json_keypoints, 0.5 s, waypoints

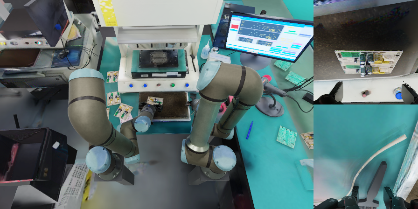R 428 -239 15, 61 0 -79, 1 100 1, 40. L 390 46 91, 77 -14 -62, 18 98 0, 88. Camera -185 1 1090, 49 2 -87, -1 -100 -2
{"right": {"points": [355.1, -239.0, 109.8, 428.0, -269.3, 14.6, 428.7, -209.3, 14.9]}, "left": {"points": [297.0, 63.4, 164.8, 399.7, 99.1, 90.8, 380.1, -6.7, 90.8]}}

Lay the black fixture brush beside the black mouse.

{"right": {"points": [352.5, -239.3, 113.8, 426.4, -249.8, 19.4, 426.7, -229.8, 19.5]}, "left": {"points": [297.0, 63.2, 165.0, 399.8, 98.9, 91.2, 380.2, -6.9, 91.0]}}
